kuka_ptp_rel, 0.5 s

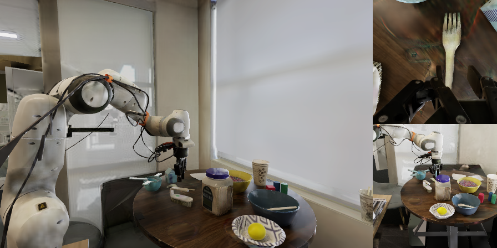R joints 24 7 1 -113 -1 119 70, 526 246 55, -1 0 -100, 67 74 -1, 41. Camera 154 -576 390, 44 90 -6, 90 -44 0

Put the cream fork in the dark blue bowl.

PTP_REL {A1 0.03, A2 1.52, A3 -0.06, A4 -1.76, A5 -0.07, A6 3.29, A7 0.08}
GRIP(40.1)
